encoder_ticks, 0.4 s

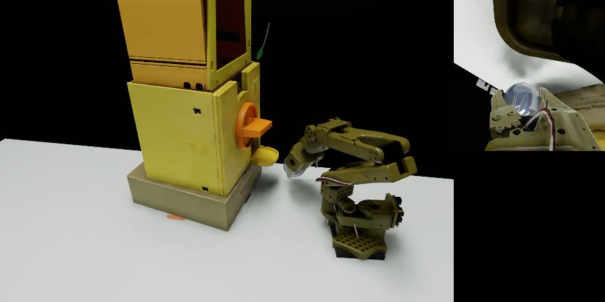R joints 57 -56 68 50 -77, 81 -138 53, 24 -41 -88, 74 66 -10, 45. Camera 141 453 446, 13 -86 -50, -99 -12 -5
2702,1414,2818,2617,1171,45

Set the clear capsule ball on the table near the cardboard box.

2667,1554,2822,2593,1175,30
